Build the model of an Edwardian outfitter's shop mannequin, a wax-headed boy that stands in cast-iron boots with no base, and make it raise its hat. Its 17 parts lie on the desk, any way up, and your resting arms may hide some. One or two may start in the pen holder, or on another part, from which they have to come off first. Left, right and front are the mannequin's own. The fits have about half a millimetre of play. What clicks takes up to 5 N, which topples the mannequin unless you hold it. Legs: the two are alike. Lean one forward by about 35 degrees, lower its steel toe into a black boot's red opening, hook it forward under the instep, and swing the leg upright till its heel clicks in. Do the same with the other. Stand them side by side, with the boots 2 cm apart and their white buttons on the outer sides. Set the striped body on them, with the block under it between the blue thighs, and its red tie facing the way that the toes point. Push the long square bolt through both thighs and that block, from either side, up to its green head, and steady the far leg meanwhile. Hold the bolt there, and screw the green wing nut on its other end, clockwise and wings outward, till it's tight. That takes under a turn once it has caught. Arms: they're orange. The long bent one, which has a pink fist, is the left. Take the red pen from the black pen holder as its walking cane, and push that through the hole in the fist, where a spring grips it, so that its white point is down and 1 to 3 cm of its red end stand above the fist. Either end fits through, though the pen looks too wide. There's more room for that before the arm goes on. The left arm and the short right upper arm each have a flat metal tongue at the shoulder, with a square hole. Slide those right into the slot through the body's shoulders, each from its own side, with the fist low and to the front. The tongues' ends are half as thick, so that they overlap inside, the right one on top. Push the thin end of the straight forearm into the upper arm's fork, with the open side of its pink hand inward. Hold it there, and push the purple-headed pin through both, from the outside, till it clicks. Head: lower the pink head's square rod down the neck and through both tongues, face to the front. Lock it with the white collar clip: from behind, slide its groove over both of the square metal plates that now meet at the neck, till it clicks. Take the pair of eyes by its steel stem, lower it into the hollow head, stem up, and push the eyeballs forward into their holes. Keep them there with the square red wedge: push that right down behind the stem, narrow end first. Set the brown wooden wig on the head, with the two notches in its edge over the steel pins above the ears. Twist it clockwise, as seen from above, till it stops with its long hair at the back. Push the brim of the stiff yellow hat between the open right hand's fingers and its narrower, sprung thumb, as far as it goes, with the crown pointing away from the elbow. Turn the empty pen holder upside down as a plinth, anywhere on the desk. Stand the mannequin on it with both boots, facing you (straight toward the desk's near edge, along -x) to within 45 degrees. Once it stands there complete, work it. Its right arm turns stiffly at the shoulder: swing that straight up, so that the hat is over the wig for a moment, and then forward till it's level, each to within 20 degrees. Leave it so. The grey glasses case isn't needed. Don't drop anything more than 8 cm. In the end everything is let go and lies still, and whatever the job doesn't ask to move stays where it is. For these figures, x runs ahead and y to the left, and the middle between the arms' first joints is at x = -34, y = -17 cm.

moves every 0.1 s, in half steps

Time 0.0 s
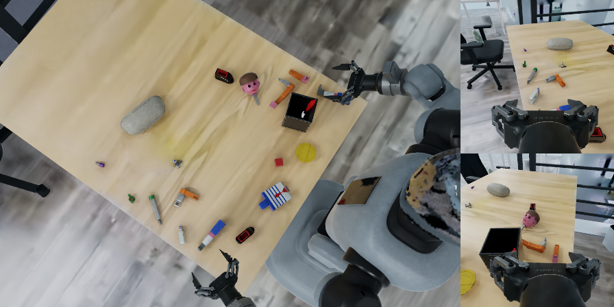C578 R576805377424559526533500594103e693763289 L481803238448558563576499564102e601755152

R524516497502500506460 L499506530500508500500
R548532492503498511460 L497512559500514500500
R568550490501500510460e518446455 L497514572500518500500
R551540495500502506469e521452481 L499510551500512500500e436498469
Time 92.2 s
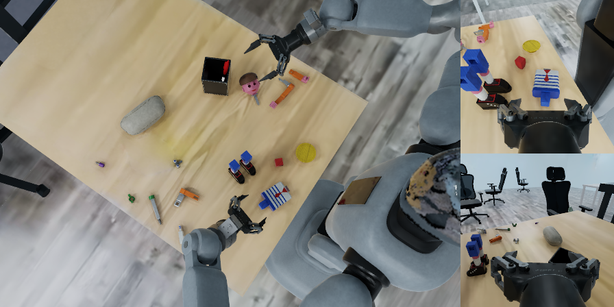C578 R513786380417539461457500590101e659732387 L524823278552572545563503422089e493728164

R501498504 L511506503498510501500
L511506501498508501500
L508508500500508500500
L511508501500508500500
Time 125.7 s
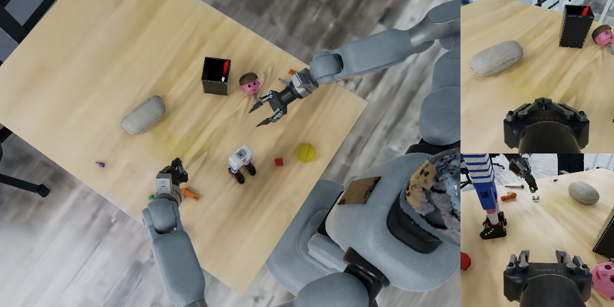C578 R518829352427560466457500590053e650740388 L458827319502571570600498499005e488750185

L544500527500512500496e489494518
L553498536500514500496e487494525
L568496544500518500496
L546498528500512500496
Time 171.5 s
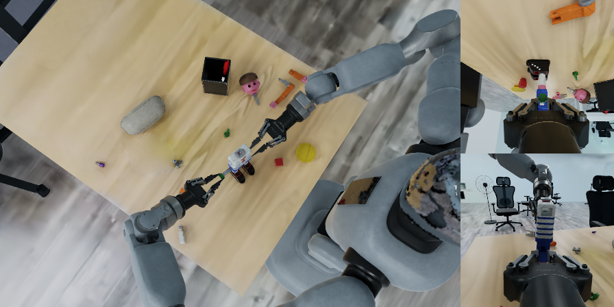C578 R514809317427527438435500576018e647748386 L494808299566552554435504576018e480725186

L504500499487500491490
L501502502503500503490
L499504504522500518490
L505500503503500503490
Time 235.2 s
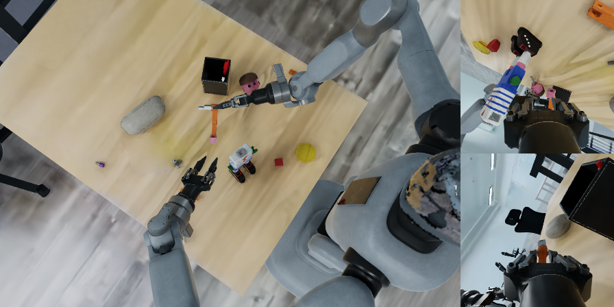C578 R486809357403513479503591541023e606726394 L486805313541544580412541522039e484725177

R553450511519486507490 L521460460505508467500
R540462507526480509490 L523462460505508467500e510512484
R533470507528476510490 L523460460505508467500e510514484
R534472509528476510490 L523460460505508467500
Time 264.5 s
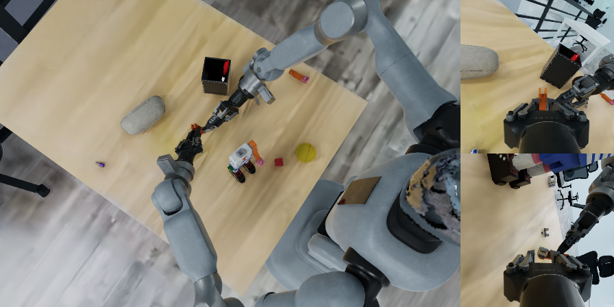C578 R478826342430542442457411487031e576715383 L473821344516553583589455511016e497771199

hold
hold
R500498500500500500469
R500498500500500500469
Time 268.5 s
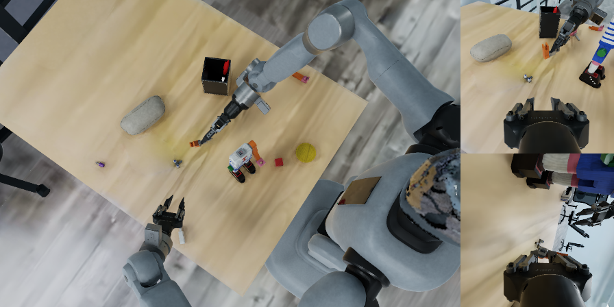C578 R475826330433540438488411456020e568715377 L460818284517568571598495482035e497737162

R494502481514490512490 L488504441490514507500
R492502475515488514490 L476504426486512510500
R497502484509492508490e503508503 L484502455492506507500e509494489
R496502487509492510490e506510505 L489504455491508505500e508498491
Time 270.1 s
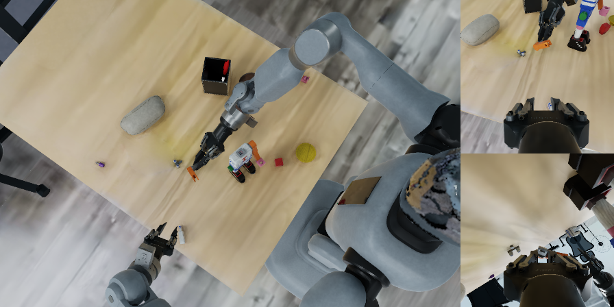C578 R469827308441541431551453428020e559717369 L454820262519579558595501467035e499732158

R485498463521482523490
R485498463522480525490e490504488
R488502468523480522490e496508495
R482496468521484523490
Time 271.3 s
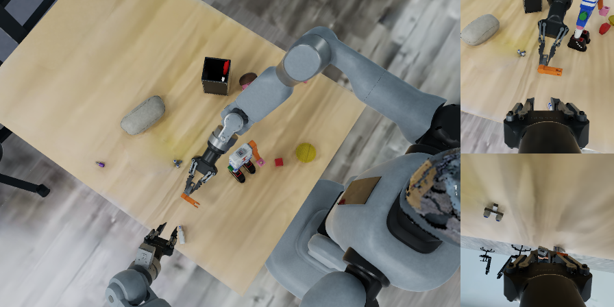C578 R463828288448548430584515448020e552717360 L454820262519579558595501467035e499732158

R487500479513490515490
R493506485507494508490e506520507
R494510495e516530520
R494510502
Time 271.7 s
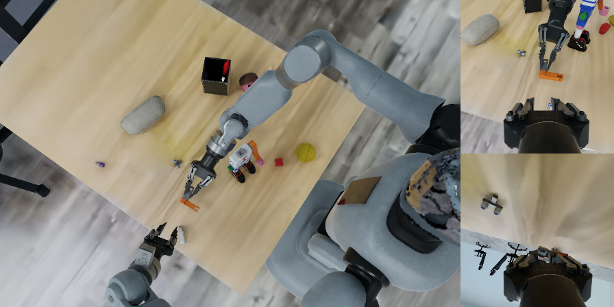C578 R463830284448549430585522453020e552721360 L454820262519579558595501467035e499732158

R494510502501500502490
R494510502e515530516
R494510500e521538523
R494502502
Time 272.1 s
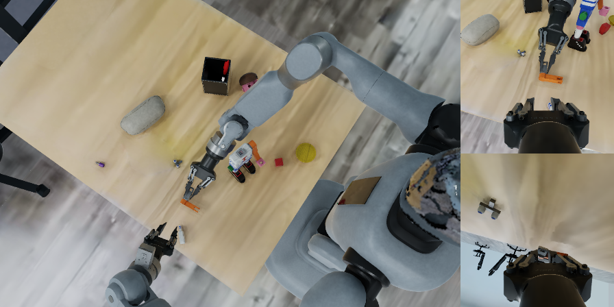C578 R463832284449549430586522453020e554726363 L454820262519579558595501467035e499732158

R494498502
R496498501
R497498503
R497498503
R496498501
R496498501
R497498503
R497498503
R497498503
R497498503
R497498503
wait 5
R499508498501498504490
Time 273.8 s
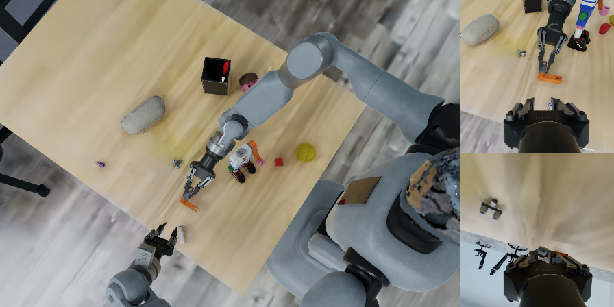C578 R462832285448549430585523453020e555727363 L454820262519579558595501467035e499732158

R499512498502496506490
R501514498e512530507
R501516498501498504490e516534512
R498512501
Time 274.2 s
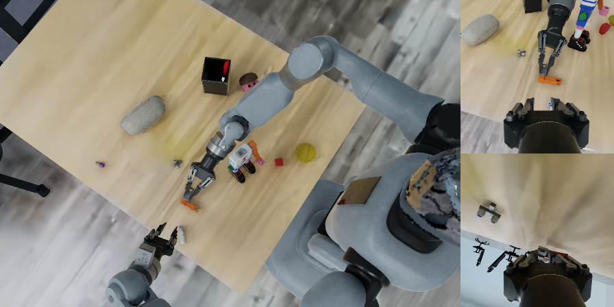C578 R462835284448548429585526455020e557731364 L454820262519579558595501467035e499732158

R498512501
R499508498
R501504498
R501500496e507510504
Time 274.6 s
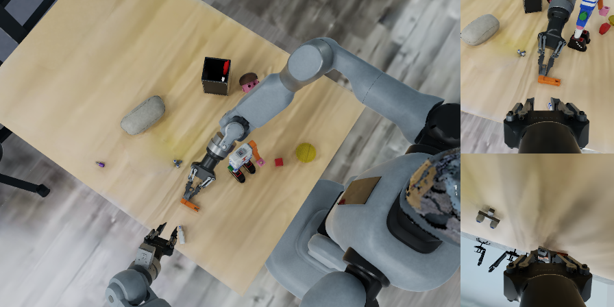C578 R462836285448548429585527455020e557733364 L454820262519579558595501467035e499732158

R499498496e506510505
hold
hold
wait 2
R502502499500498500521
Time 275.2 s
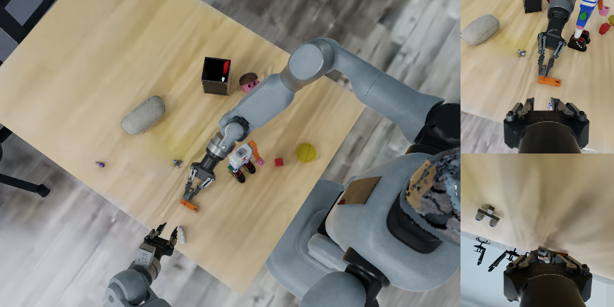C578 R462836284448547429585526455021e558734364 L454820262519579558595501467035e499732158

R502502499500500500521
R500500500500500500518
R501500498500500500506
hold
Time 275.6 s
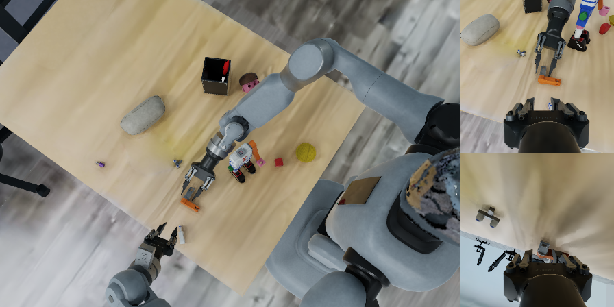C578 R462836285448547429585527455040e558734365 L454820262519579558595501467035e499732159

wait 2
R510490512 L505502503496514507500
R520482525 L511504507493528517500
R528470544496504495500 L516502518496532520500
R534466550491508490500 L520502517495532518500
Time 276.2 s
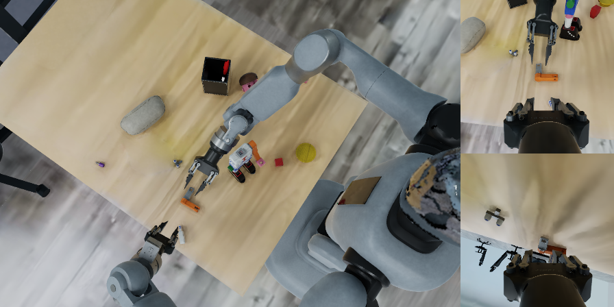C578 R466832290447547429585524453040e562730369 L456821263519584551587510451035e498733160

R525470541484514482500 L519502515493532519500
R512476526479518477500 L518500518494532521500
R505476515477518478500 L519502515493534519500
R501478518477518478500 L521502515493534519500
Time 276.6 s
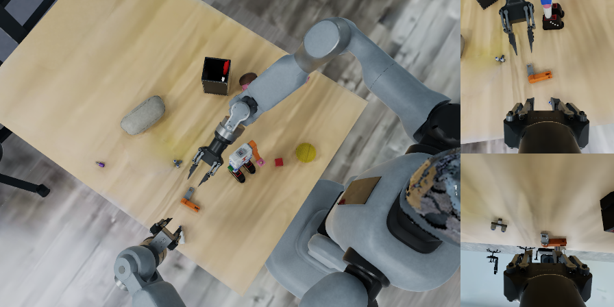C578 R468827296446545429580502440040e568728376 L458822264517590541571518432035e496734163

R502478520476518476500 L520502517493532519500
R499478519476518476500 L520502517493532519500
R499478519476518476500e504480505 L520502517493534519500
R501478516476518476500e499474502 L519502515493534519500
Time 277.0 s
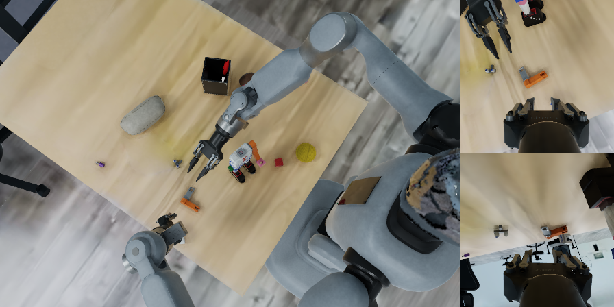C578 R468822301443542429569477431040e571727378 L460822266511594532550523416035e494735165

R501480518479514477500 L519502515494532521500
R503480518476516476500 L519502515494532521500
R499478523476518476500 L522502516493534519500
R499478519474516476500e501478504 L522502516493534519500
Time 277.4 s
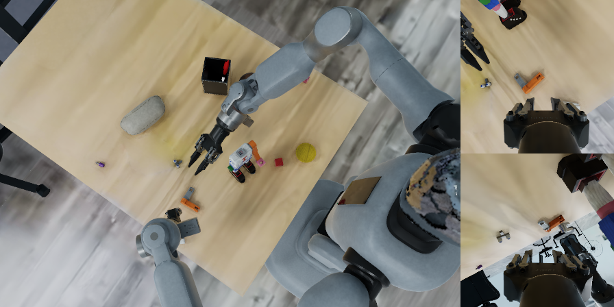C578 R468818305442540429554453430040e574725381 L463823268503597525525524406035e493736168

R499478519474516476500e496474501 L521504515493532519500
R502484520478514475500 L521504515493532519500
R500480521476516476500 L521502515493534519500
R498476521477516478500 L521502515493534519500
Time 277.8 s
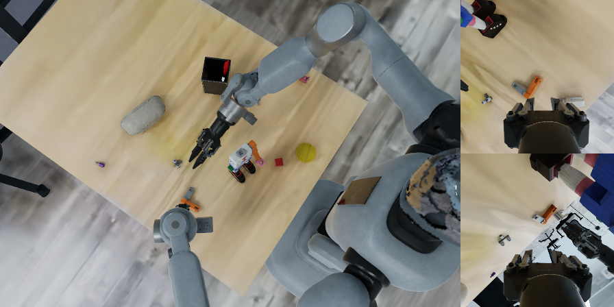C578 R468814309441538429535433435040e575722382 L465824270494598520500520402035e492737170

R499476519476516476500e501478504 L519502515493532519500
R499476519474516476500e496474501 L521504513491532519500
R502482520476512476500 L521504513491534519500
R503484518476514476500 L521504515493534519500
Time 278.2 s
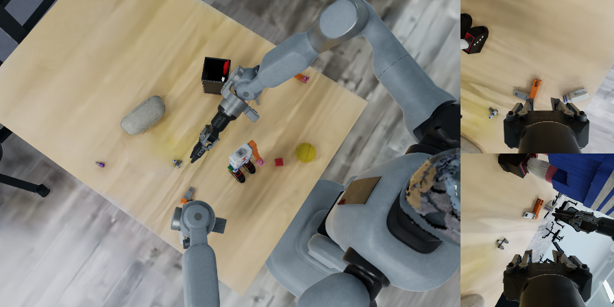C578 R468810313440535428515417447040e576719383 L467824272483597517475512404035e491739172

R497478526476516476500 L519502515493532519500
R498476521474514476500e503480503 L521504515493532519500
R498476521474514476500e498476501 L517518514493530517500
R504482522476514476500 L512534513494526514500e493508517
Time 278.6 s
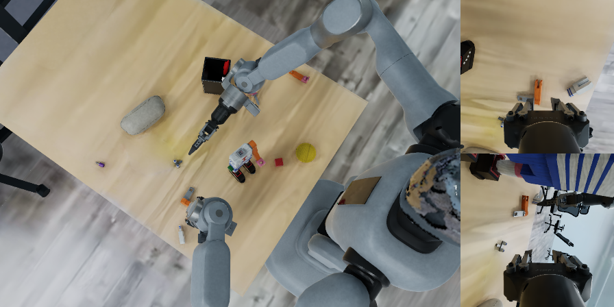C578 R467805317438532429494407464040e578716384 L469827275473595517454503411035e490740174

R504482522476514476500 L509526510495514506500e493500512
R507480523474514476500 L505508503
R504476520474512476500e505480503
R506478519474512476500e502476501
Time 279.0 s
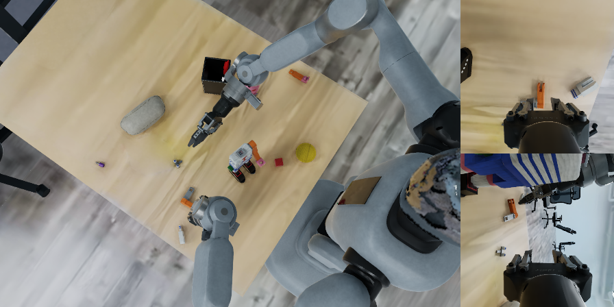C578 R468801321436529429474405484040e580714385 L470828276472595517450501414035e489741176

R510484520476512476500
R514486519476512476500
R510492514485506486500
R509492510488506487500
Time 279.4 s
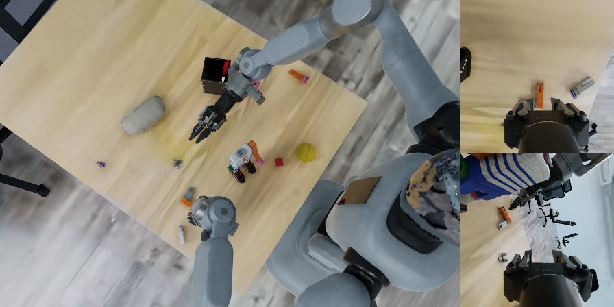C578 R470798324435528429460408501040e582712386 L470829276472595517450501413035e489740176

R509490510485508484500e502484501 Le494488502
R510490512485508486500e504484501 Le494486502
R506498507493504492500
R507498504491502492500
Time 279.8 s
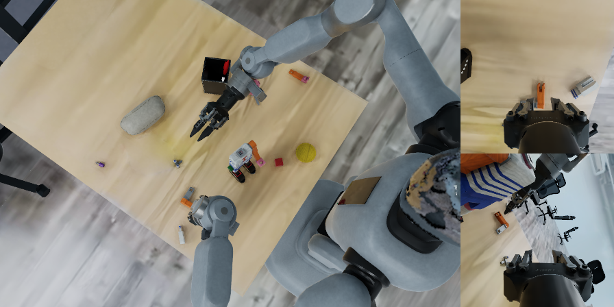C578 R471796326434527429453412511040e583710387 L470829276473595517449500414035e488739176

R509494508489504491500
R510496512488506489500
R509494510488506489500
R508496506491504490500
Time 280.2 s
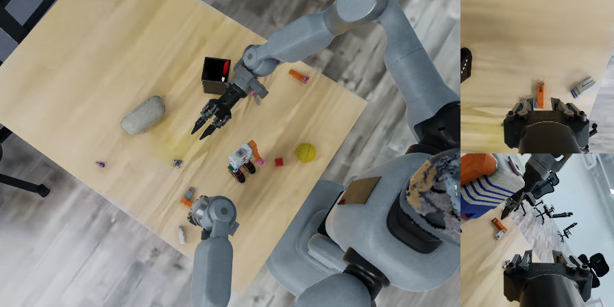C578 R473795327434525430447417520040e584709387 L470829276473595517450500414035e488739176

R505500503
Re507506504
Re507506504
hold
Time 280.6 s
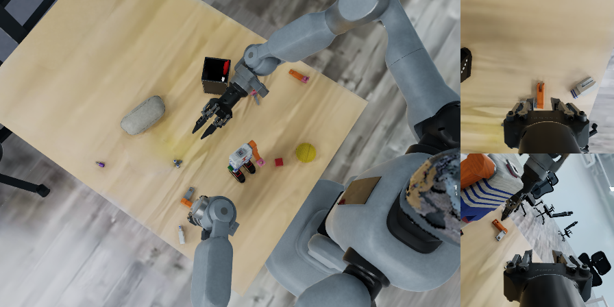C578 R473795328434526430446418521040e585709388 L470829276473595517450501414035e488739176

hold
R510494505489504491500
R518488511477508480500
R523488514474510476500
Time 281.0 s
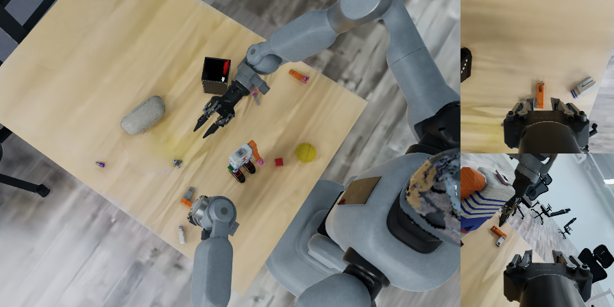C578 R475793329433524430440427532040e587709389 L470829276473595517450501414035e488739176

R524490511474510476500e543510518
R528488508472510475500e550518520
R526486509470512476500
R525488507472510477500
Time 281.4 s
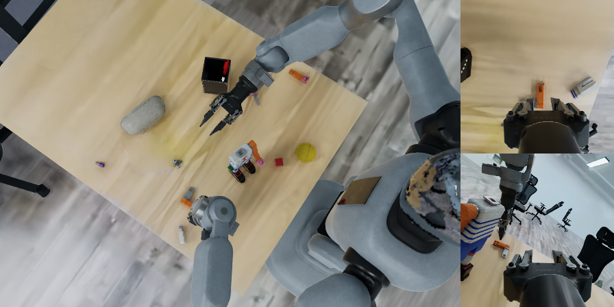C578 R480791331432522430431447550040e596711392 L470829276473595517450501414035e488739176

R528492504474508476500e546518515
R531494505472508475500e555528517
R527490506470512476500 Le494488502
R528494502472510477500 Le494486502
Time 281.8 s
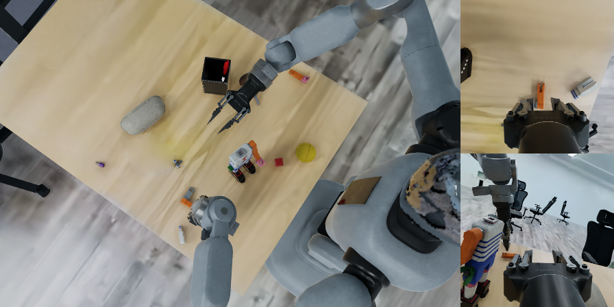C578 R486790332431520430428472563040e604714394 L470829276473595517450501414035e488738176

R529494500472508477500e540518509
R530498501470508476500e542522508
R528494502470508478500
R529498500472508477500
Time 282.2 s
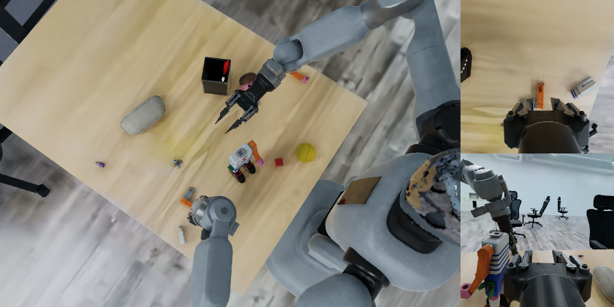C578 R492789332430517431429499571040e611716395 L470829276473595517450501414035e487737177

R529498500470508476500
R530500497470506476500
R530500497472506477500
R529498498472508477500
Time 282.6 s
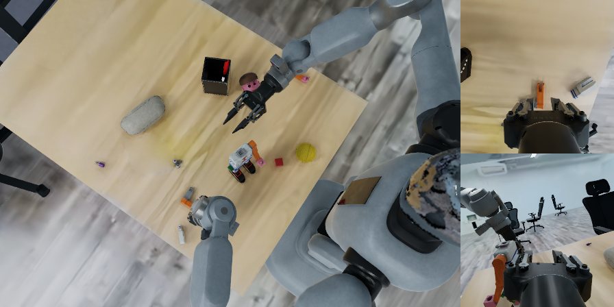C578 R498789332429515431435526572040e616717396 L470829276473595517450501414035e487737177

R530498497470508476500
R530500497470506476500e509486502
R531502499470506476500e502482501 Le496488501
R532506497472504475500 Le494486502
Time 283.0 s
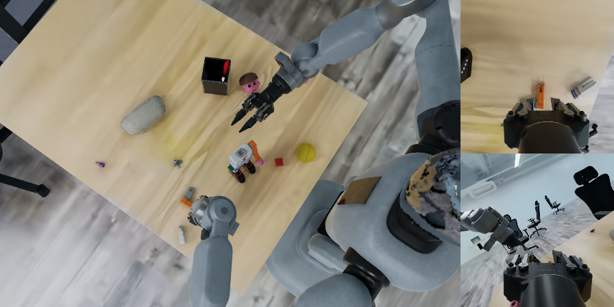C578 R504788331428512431446552566040e620716396 L470829276473595517450501414035e487736177

R532502497470504476500
R531502499470504476500
R531504499470504476500e508490500
R531502499470506476500e506486500
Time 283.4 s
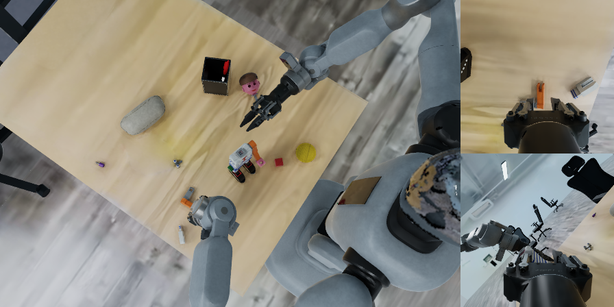C578 R510788331428509432459574553040e623715396 L470829276473595517450501414035e487736177

R532504497472504475500
R532502497472502477500
R529502500470504478500
R529502500470504476500
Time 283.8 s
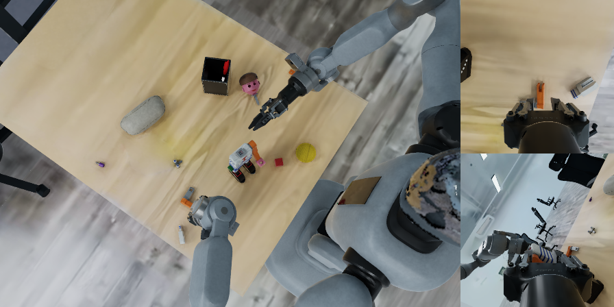C578 R516788331427506432474590536040e626715396 L470829276473595517450501414035e487736177

R532504497470504476500e506490500
R531502499470504476500e504488499
R532502497470502476500
R529500498470502478500
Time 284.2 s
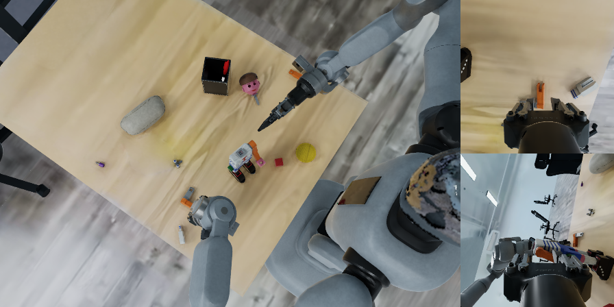C578 R522788330427503432491599515040e628713396 L470829276473595517450501414035e486735177

R530502497470502476500 Le496488501
R511502488481502485500 Le496488501
R495502483492502494500e473494502
R487502479495500497500e463494503
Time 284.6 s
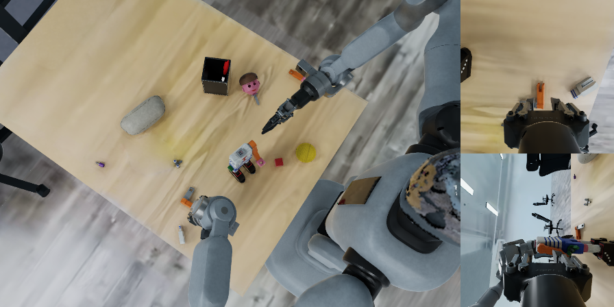C578 R523788328426502433500600502040e628713396 L470829276473595517450501414035e486734177

R492502480
R492502486
R492502488499500496500
R492502488
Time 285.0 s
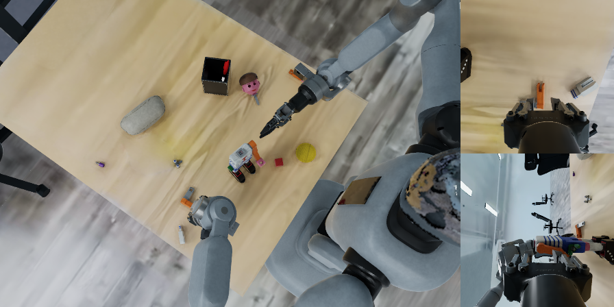C578 R522788326426502433502600501040e625713396 L470829276473595517450501414035e486734177

R492498488498498499500e473494500
R493498490e471494500
R496504493
R500504500
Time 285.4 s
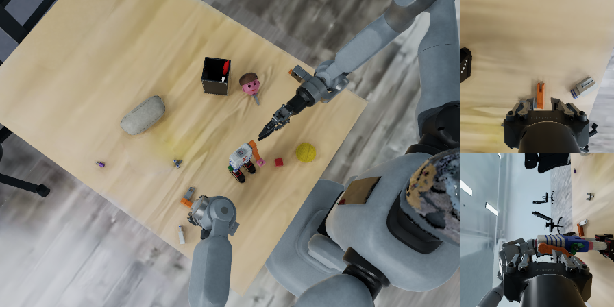C578 R521787324426502432502600500040e621712396 L470829276473595517450501414035e486735178

hold
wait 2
L502510506490502509500
L503518510479504519500
L507526517481506514500
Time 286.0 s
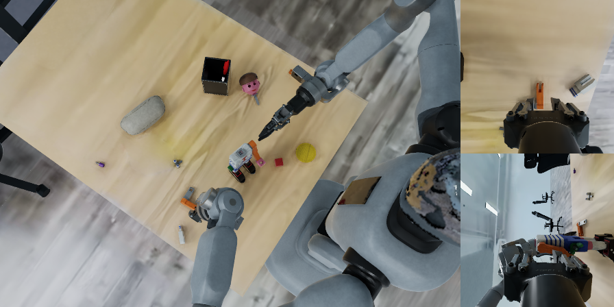C578 R521788324426502432502600500040e621712396 L470831277465593509449489415035e483738185

L498528509490504507500
L492526500493500506500
L499518502e490494524
L499514502e489486518
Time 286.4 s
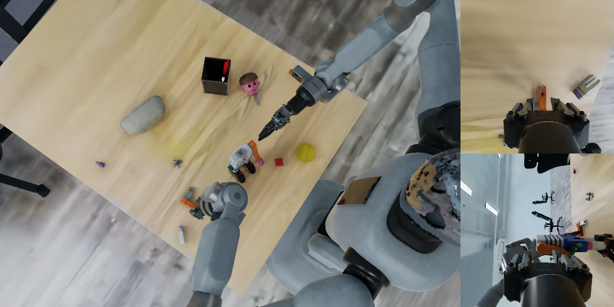C578 R521788324426502432502600500040e621712396 L469835278462592505449484416035e482739190

L492510502
L494512502
L497512503
L498514501
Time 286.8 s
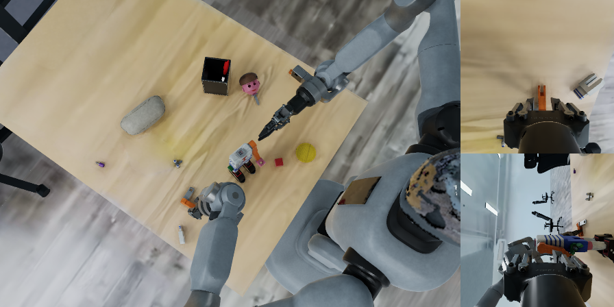C578 R521788324426502432502600500040e621712396 L468837278462592505449484416035e481738191

L500512500e493490512
L501506502e493488512
hold
hold
